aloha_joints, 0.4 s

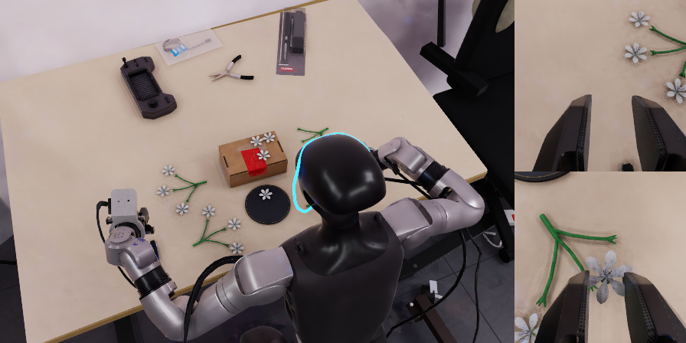R joints -11 -65 2 -21 33 43 52, 245 -163 51, 30 61 -73, 86 -50 -7, 22. L joints -13 53 30 -2 -20 50 -49, 308 315 94, 77 -26 -58, -31 -95 1, 27. Camera -301 267 1070, 52 -20 -83, -36 -93 0
[-0.223, 0.921, 0.518, -0.037, -0.352, 0.878, -0.854, 0.33, -0.191, -1.138, 0.027, -0.370, 0.575, 0.755, 0.910, 0.26]

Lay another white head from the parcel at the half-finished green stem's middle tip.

[-0.223, 0.921, 0.518, -0.037, -0.352, 0.878, -0.854, 0.33, 0.009, -1.069, -0.003, -0.243, 0.437, 0.421, 0.937, 0.14]
